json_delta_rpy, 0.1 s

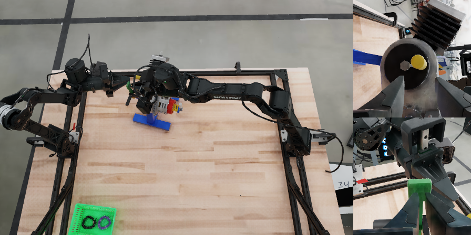R 178 159 247, 27 91 -32, 96 -28 0, 5. L 241 203 183, 19 -97 -14, -10 -16 98, 26. Camera -276 -16 1053, 38 2 -92, 0 -100 -3

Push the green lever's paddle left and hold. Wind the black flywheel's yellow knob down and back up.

{"right": {"grip": 0.06}, "left": {"position": {"x": 1.6, "y": -2.6, "z": 0.3}, "rotation": {"roll": -1.1, "pitch": 4.8, "yaw": 0.6}}}
